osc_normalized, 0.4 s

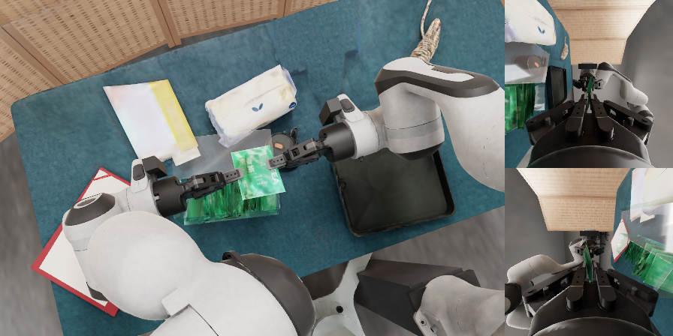R 427 57 234, 0 100 1, 0 1 -100, 12. L 430 146 235, -1 -100 1, 0 1 100, 4. Camera 284 155 1022, 19 -6 -98, -32 -95 0

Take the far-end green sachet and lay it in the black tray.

[-0.005, 0.000, 0.001, 0.001, 0.002, 0.005, 0.99, 0.000, 0.000, 0.000, 0.000, 0.000, 0.000, 1.00]
